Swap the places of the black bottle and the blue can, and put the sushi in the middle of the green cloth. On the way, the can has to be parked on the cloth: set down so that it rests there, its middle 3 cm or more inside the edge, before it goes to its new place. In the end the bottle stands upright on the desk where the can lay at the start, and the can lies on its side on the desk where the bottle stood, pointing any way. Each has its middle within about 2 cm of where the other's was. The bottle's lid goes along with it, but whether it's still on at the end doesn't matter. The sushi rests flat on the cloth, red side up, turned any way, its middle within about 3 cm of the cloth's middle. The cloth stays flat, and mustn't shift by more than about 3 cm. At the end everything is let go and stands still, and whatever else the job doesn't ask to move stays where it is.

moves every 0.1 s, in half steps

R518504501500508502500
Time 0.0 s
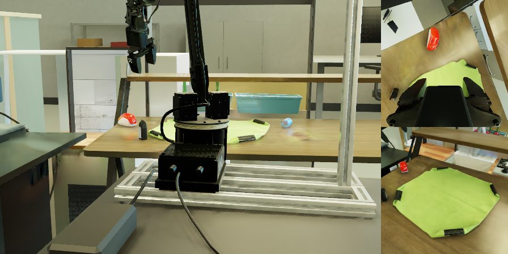C511 R468521557503593537446532423051

R540516501496518501500
R562518503495526505500
R579524504495534507500
R568520504495530505500
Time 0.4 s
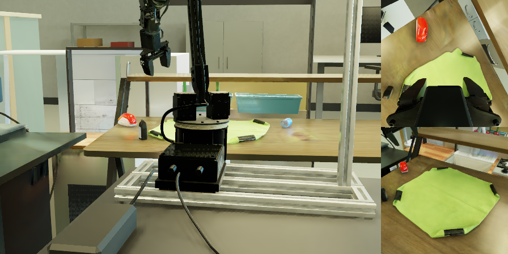C511 R478523559505594535434530431051

R566522504495530505500
R571524502495532507500
R565522501493528505500
R567520502493530505500
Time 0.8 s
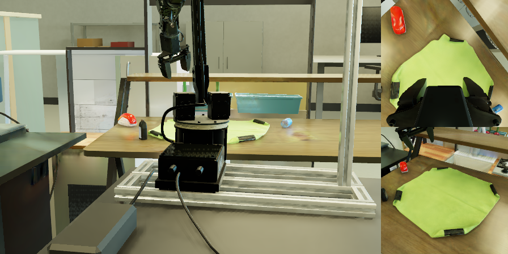C511 R489525560507594533423526442051

R573528501493532507500
R565524499495528507500
R569528500493530507500
R571534501491534506500
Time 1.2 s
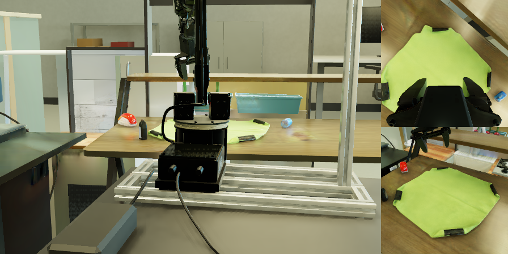C511 R500526561508595530413522456051

R563532499491530504500
R565530499491530506500
R571528502492532509500
R565528501493528507500
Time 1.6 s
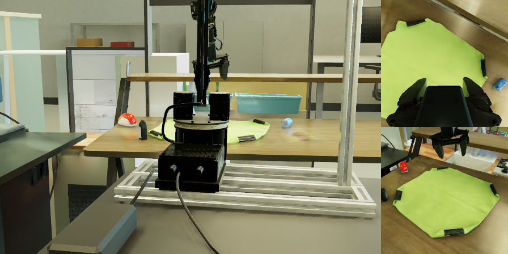C511 R514531563509596526405516474051

R569530498493530505500
R571530499493534507500
R563528497491530506500
R567530498490530508500
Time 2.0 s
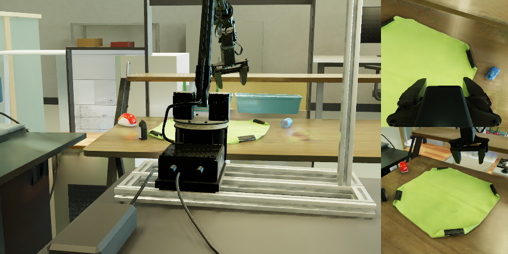C511 R525533564510597523401513490051

R569530500492532509500
R562530497493528507500
R566532496490530508500
R569532498490534508500
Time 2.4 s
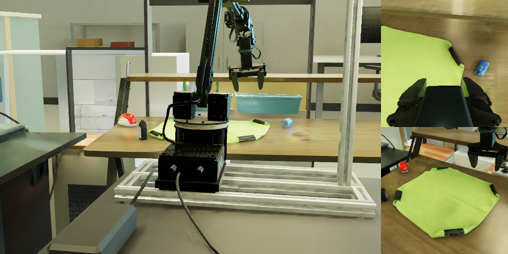C511 R539536566509598519401508510051

R564532495493530507500
R562534495492528509500
R565534497490532510500
R560534496492528509500
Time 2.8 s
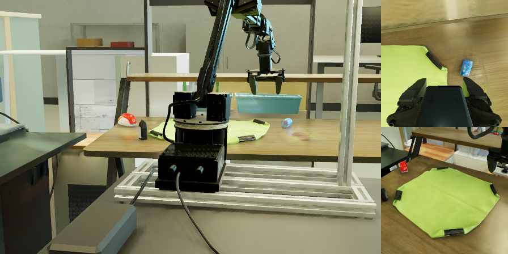C511 R549539568508598516403504526051

R552542493493526507500
R544540494493524507500
R538538495493520507500
R532536493493520507500
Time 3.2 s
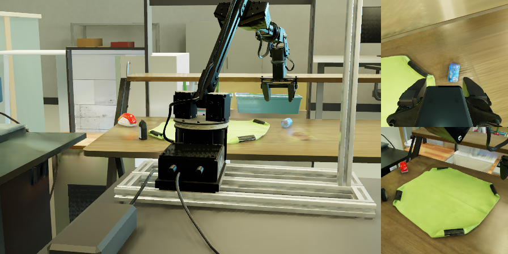C511 R559544568507599513408501540051

R526532492495516505500
R516532493495512505500
R510530492493512505500
R508530491495512505500
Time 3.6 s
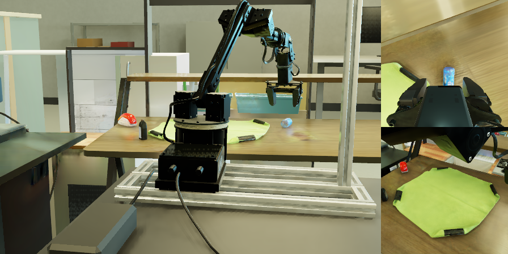C511 R562547568506599512411500546051

R508530491495510505500
R510530492495510505500
R509530494495512503500
R505524493495508503500
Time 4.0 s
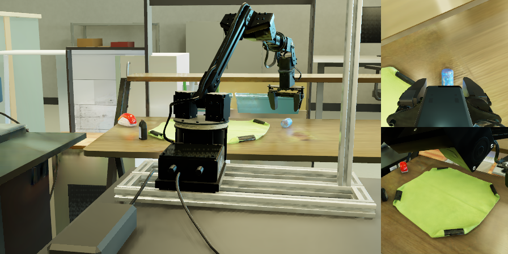C511 R563550568505599511413499550051

R503518492495504503500
R505512493496504501500
R503512492495504503500
R504516491495504503500
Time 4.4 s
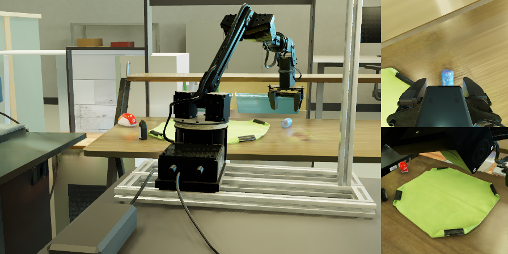C511 R563550569505599511413499550051

R504516491495504503500
R501512494
R501506496
R498504498
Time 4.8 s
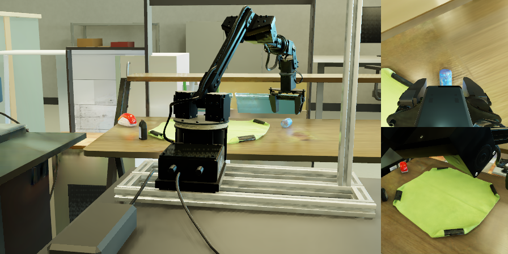C511 R564552568504600509414499551051

hold
hold
R496514497
R497526495
R497534495
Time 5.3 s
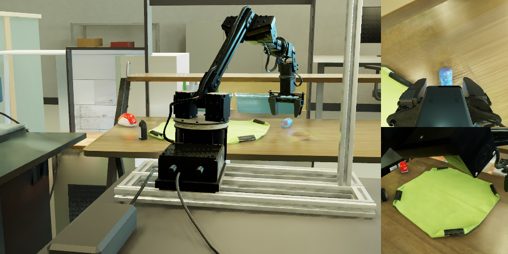C511 R563554567503600508414499551051

R498538498
R498532500500500500489
R498524500500500500489
R500514500500500498464
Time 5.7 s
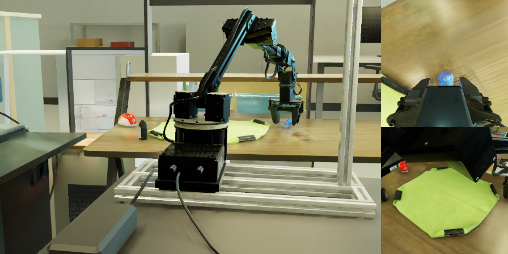C511 R563559567503600508414499552035

R500506502500500498469
R500502502500500500482
R500504500500500500490
R500504500500498498490
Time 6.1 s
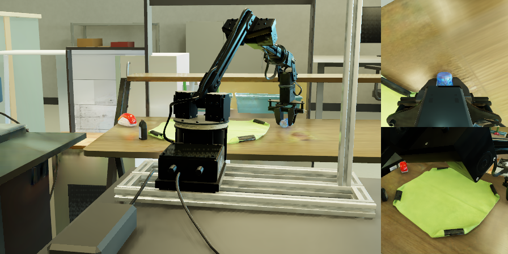C511 R563560567503600508415499552020

R500504500500498498490
R500484502
R500462500
R502448502
R502442502
R503454505
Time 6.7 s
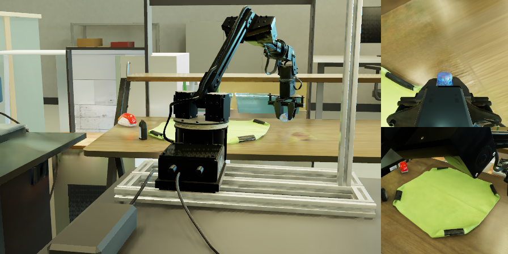C511 R563555566503600507415499552020

R501472504
R502486502
R502488502
R502486500
R500488500
R500488502
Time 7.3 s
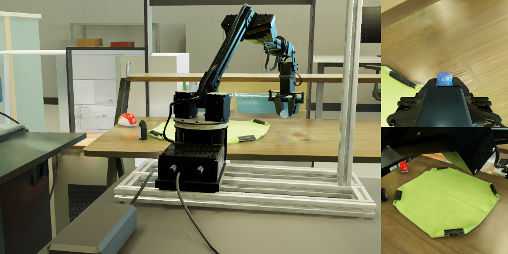C511 R563553567503600508415499552020

R500492502
R500496502
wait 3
R485498493500506500490
R472498489500514500490
